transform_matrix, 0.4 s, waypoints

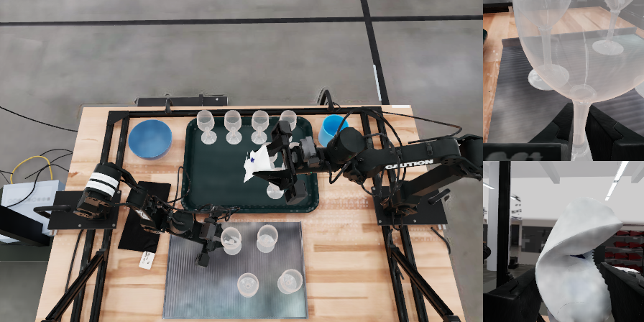R -15 -20 412, -16 95 26, 99 16 4, 39. L -110 44 46, -24 -91 -34, -97 25 0, 8. Camera -302 4 1047, 42 1 -91, -1 -100 -1
right matrix: -0.001 0.987 -0.163 -0.015 -0.267 0.157 0.951 -0.020 0.964 0.044 0.263 0.412; gripper: 0.039
left matrix: -0.083 -0.968 -0.237 -0.110 -0.334 0.251 -0.909 0.044 0.939 0.003 -0.344 0.046; gripper: 0.008

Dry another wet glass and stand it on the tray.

right matrix: -0.001 0.987 -0.163 -0.015 -0.266 0.157 0.951 -0.020 0.964 0.044 0.262 0.412; gripper: 0.035
left matrix: -0.069 -0.979 -0.191 -0.100 -0.336 0.203 -0.920 0.046 0.939 0.001 -0.343 0.098; gripper: 0.000
